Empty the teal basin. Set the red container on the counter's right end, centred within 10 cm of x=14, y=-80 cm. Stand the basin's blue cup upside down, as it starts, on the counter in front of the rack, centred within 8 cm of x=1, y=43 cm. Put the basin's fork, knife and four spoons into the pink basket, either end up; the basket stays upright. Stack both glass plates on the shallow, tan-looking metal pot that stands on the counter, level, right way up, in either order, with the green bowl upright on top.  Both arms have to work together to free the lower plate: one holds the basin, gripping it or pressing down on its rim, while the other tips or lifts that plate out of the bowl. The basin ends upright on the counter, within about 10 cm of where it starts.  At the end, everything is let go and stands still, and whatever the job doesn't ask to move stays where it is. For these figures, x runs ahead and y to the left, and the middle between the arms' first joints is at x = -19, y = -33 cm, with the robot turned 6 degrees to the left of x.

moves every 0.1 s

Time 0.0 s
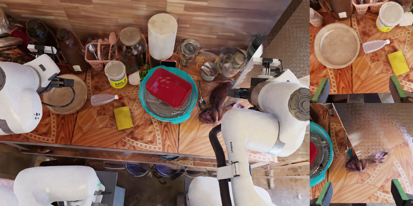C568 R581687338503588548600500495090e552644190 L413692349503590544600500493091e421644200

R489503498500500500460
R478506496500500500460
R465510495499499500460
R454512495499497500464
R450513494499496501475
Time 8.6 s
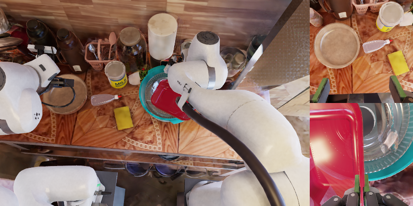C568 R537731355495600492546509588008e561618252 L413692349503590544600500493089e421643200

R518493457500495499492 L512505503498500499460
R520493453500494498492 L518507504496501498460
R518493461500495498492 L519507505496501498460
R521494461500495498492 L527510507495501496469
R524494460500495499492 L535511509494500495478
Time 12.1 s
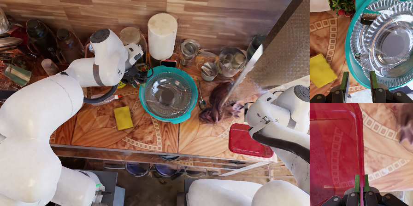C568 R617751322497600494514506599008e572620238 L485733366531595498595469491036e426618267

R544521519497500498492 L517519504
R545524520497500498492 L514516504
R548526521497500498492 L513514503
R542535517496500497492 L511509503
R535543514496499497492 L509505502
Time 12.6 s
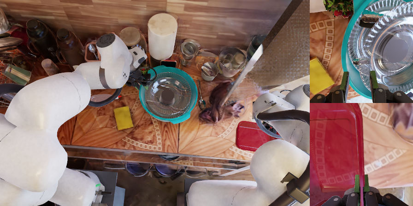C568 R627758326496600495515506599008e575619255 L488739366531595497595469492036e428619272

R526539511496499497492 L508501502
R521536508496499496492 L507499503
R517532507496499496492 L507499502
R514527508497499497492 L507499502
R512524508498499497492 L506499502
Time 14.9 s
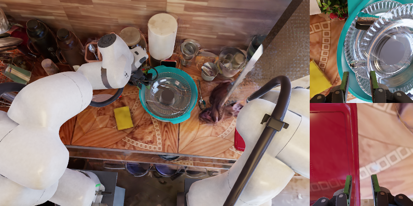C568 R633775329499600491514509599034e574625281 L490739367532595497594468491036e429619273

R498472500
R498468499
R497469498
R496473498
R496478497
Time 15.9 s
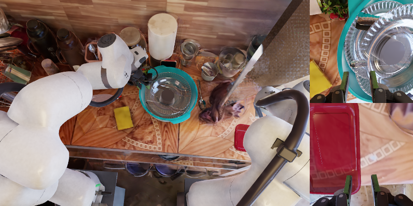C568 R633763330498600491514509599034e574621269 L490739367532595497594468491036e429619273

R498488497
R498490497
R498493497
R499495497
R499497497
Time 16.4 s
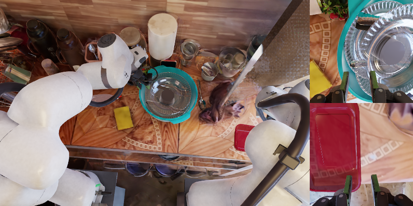C568 R633761330498600492514509599034e574620266 L490739367532595497594468491036e429619273

R499497496
R499498497
R498498498
R497499499
R497500499
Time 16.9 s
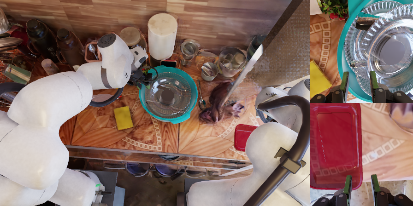C568 R633760329499600491514509599034e575620265 L490739367532595497594468491036e429619273

R498501499
hold
hold
hold
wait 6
L504509498499500498500
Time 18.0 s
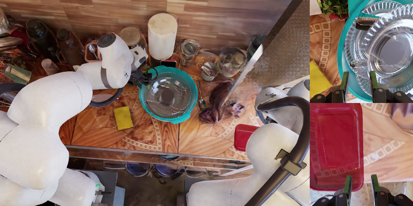C568 R633760329498600491514509599034e575620264 L490739367532595498594467491036e429619274

L507517498499500497500
L509522498499500497500
L510525500499499497500
L512526502
L513525503
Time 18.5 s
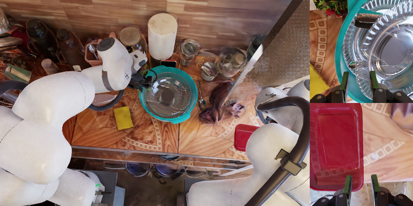C568 R633760329498600491514509599034e575620264 L491744365535593495593464492036e430620276

L514524503
L514523503
L512517503
L509514503
L507511504
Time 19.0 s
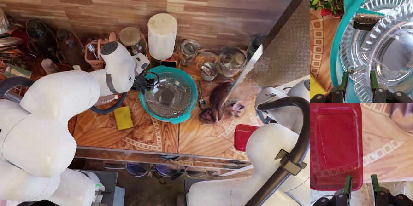C568 R633760329499600491514509599034e575620264 L493749365536593495593464492036e431621279

L506509505
L506508505502499500464
L505508504501500500464
L504506502501500500468
L502504502500500500475
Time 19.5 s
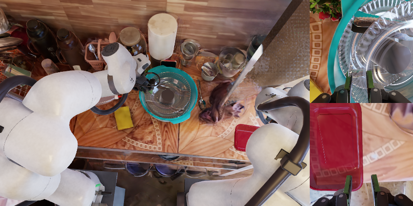C568 R633760329499600491514509599034e575620264 L494750366536593497593464491025e432621280

L501505501500500501475
L501505501500500501475
L501505501
L501505501
L500505500
L500505500
L500504500
L500504500
L500503500499500497490
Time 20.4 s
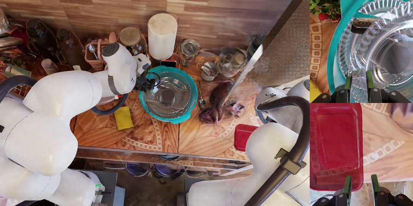C568 R633760329499600491514509599034e575620265 L495750366536593497593463491025e432621280

L499501500498500494490
L498499500498500490490
L496497500498500489490
L494495499497500488490
L493493498497501487490
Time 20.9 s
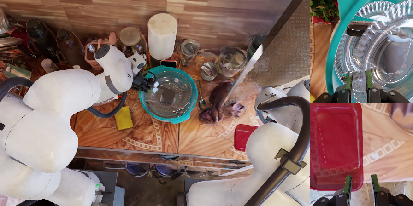C568 R633760329499600491514509599034e575620265 L495750367548588497587452492022e432621282

L493491497497501487490
L493490497497501486490
L493489496497501486480
L494488496497501486481
L496488496497501486482
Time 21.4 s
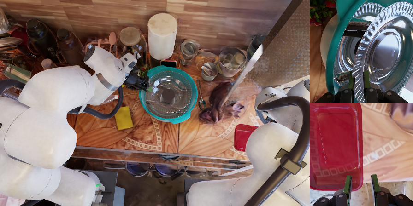C568 R633760329499600491514509599034e575620265 L495748367561579496579439493016e431621282

L497487496497501486484
L498486496497501486485
L499484496498502485486
L502480496498502485487
L504478496498502485488
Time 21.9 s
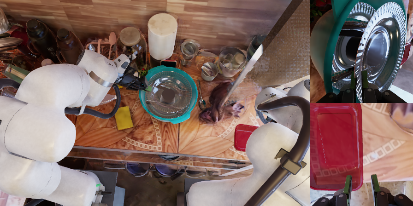C568 R633760329499600491514509599034e575620265 L495745367574567494567426495011e429622285

L506475496498502486489
L507474496498501486490
L507473497499501487491
L507474497499501488492
L504478497499502491493
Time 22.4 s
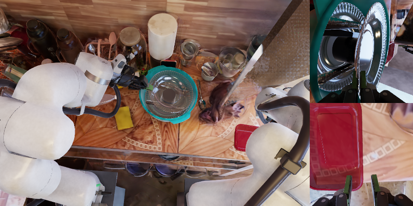C568 R633760329499600491514509599034e575620265 L498741366581558494558418496007e428622285

L502482498499502493494
L500484498500502495494
L500486499500501496494
L499486499500501496494
L499486499500501496494
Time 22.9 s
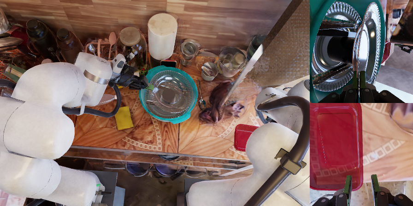C568 R633760329499600491514509599034e575620265 L499739366584554493554416496005e428622285

L499488499
L498491499
L499492498
L501492498
L501493497
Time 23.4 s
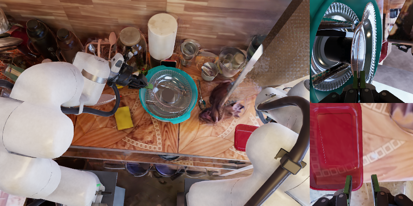C568 R633760329499600491514509599034e575620265 L498738366585553493553415496005e428622285

L501494497
L501496498
L500498497
L500500497
L499502498
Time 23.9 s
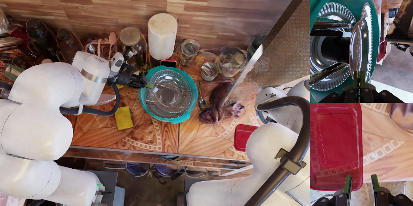C568 R633760329499600491514509599034e575620265 L498736366585552493552415495005e427622284

L499501499
hold
hold
L498490500499500503495
L496478500500500504495
L492464501501501506495
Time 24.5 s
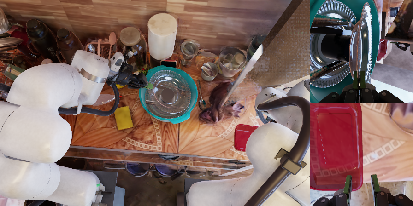C568 R633760329499600491514509599034e575620265 L498734365584554492554416495005e427621281

L490452502501501507495
L483451499502506507495
L478453496502512506495
L472466493502518504495
L468477494501522503495
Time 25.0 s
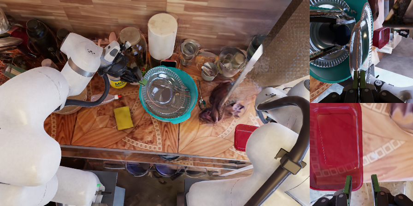C568 R633760329499600491514509599034e575620265 L491720362578561485560421487005e424618271

L466486495501525502495
L467491496501527502495
L468493498502528501495
L470494500502529500495
L470494501501529500495
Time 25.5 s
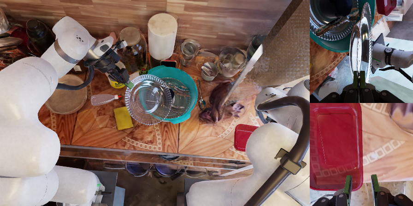C568 R633760329499600491514509599034e575620265 L476714355565565460556424466005e422619274

L469494501501529500495
L469495502501530500495
L469495503501530500495
L470497504501530499495
L471499506500530499495
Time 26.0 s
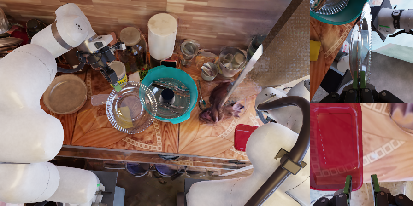C568 R633760329499600491514509599034e575620265 L464712350545568442543426447005e423620281

L473502508500530498495
L475504509499530498495
L478507511499531498495
L480508511498531498495
L481508512498532498495
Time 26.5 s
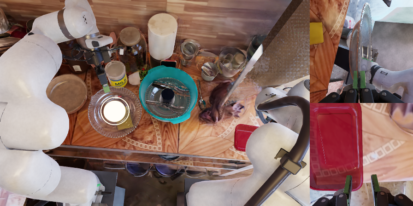C568 R633760329499600491514509599034e575620265 L453713349525568431525427436005e424623287

L482508512498532498495
L482508511498532498495
L482508511498531498495
L482508510498531499495
L481507510497532499495
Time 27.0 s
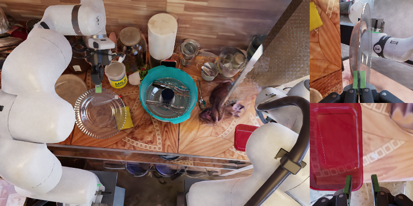C568 R633760329499600491514509599034e575620265 L443716350497568427499427432005e426625293

L481507509497532499495
L482507509497532498495
L481508510497532498495
L481510511497532499495
L480514513497532499495
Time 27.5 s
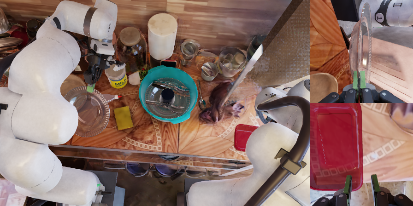C568 R633760329499600491514509599034e575620265 L433717351471567432476426437005e428625293

L480517515497532499495
L480520517497532499495
L480520519497532500495
L481521521497533500495
L482520522497533500495
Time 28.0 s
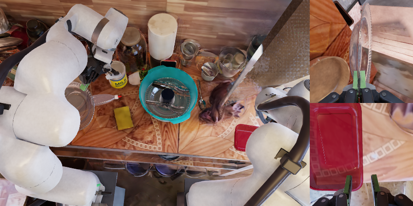C568 R633760329499600491514509599034e575620265 L425722356450566443459425448005e430625293

L482520522497533500495
L482518522497533500495
L482517521497534500495
L482516520497534500495
L482516520497534500495
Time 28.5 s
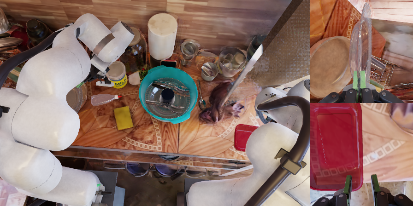C568 R633760329499600491514509599034e575620265 L416729364432564463446423466005e430624291

L483515520497534501495
L484515519497533501495
L485514518496531501495
L488511514496525500495
L490509513496522500495
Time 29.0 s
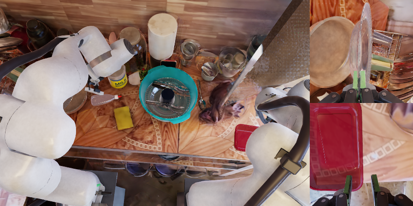C568 R633760329499600491514509599034e575620265 L408735370422562489440421487005e429622286

L492507513496519500495
L494506512497518500495
L496506511497516500495
L497505510497514499495
L498505510496514499495
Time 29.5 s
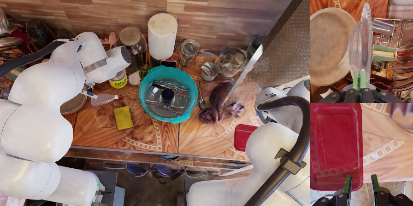C568 R633760329499600491514509599034e575620265 L404737372421561499439421496005e428621283

L498504511496514500495
L498504511497513500495
L500503509497511500495
L503502507497509500496
L504501506497507499495
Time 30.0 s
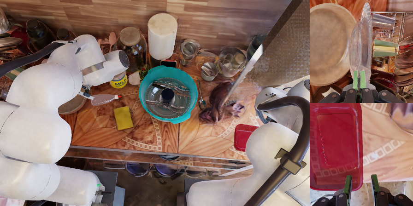C568 R633760329499600491514509599034e575620265 L402738373421561504439421500005e427621283

L505500507497507499495
L505500507497506499495
L504500506497506500495
L504500505498505500495
L503500504499504500495
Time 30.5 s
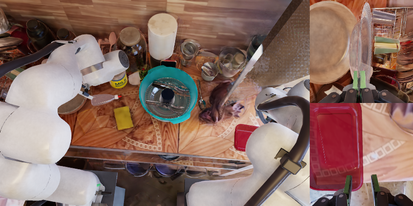C568 R633760329499600491514509599034e575620265 L403738375421561506439421504005e427621282

L503500502
L502500500
hold
hold
hold
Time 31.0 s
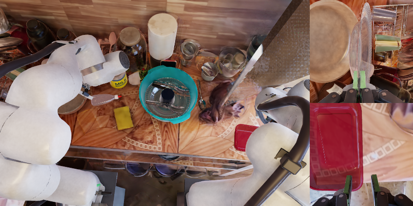C568 R633760329499600491514509599034e575620265 L403738375422562508439421506005e427621282

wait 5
L500510498
L500520495
L501526495500499501495
L501531495500499502495
L502530499
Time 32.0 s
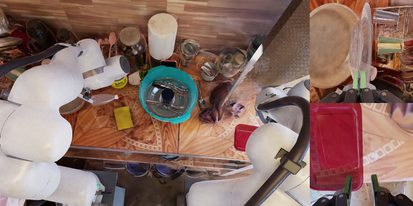C568 R633760329499600491514509599034e575620265 L403743373421561508440421507005e427622284

L504529501501499503495
L505529502
L507529503
L509530504
L510530504
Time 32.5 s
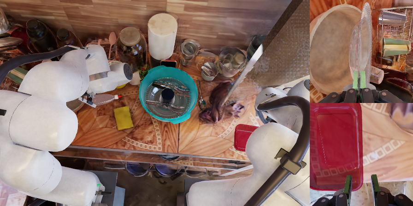C568 R633760329499600491514509599034e575620265 L404752371420559508442419507005e429624290

L511530505
L512532505
L511534505
L511535504500498497495
L509530504499498497495
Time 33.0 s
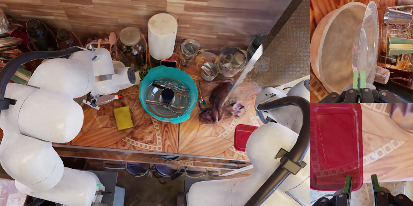C568 R633760329499600491514509599034e575620265 L406758372419557509443418507005e431627296

L509530503499498496495
L509530503499498494495
L509531502499498494495
L509530502499498494495
L508531502499498493494
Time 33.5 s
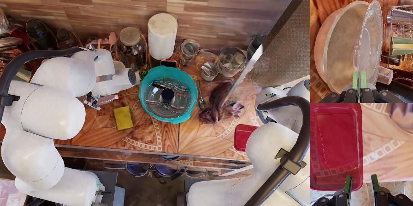C568 R633760329499600491514509599034e575620265 L407760372419558509442419507006e432628298

L508531502499497493494
L508532502499497493494
L508532502499497493494
L507530502499497493494
L507527501499498494494
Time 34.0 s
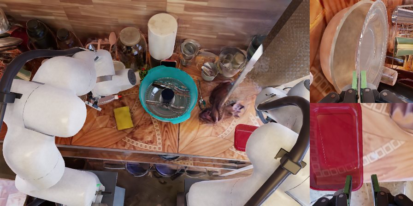C568 R633760329499600491514509599034e575620265 L407763372420560509441420507007e432629299

L506525501499498494514
L506524501499498494509
L505523501499497495509
L502518500499497497500
L500513501499497498500
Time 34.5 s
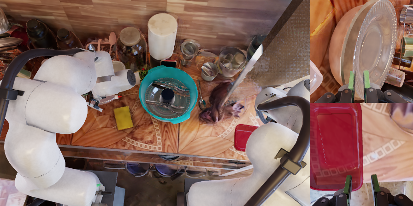C568 R633760329499600491514509599034e575620265 L409767372423563509438422507016e432630301

L501508501
L501503501
L502501499
L502501497
L502501497
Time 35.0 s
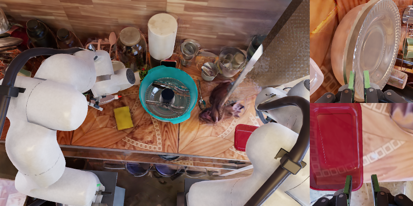C568 R633760329499600491514509599034e575620265 L408769373423564507437423506016e431631303

L502501497
L502501497
L501501497
L501501497
L500501498
L500501498
L500501498
L500501498
L500501498
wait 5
L504497498
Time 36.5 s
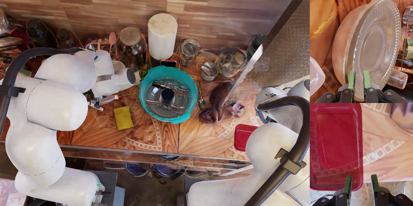C568 R633760329499600491514509599034e575620265 L409769373423564507437423506016e432631303

L509493497
L513489497
L516486499
L516480501
L514475504
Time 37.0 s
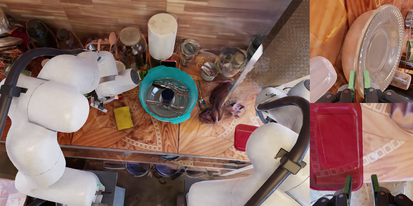C568 R633760329499600491514509599034e575620265 L414769370424565505436424507016e433631303

L515462506503501501500
L516452507503501501500
L521445505506496501540
L525443503508491501540
L526451501511485500540
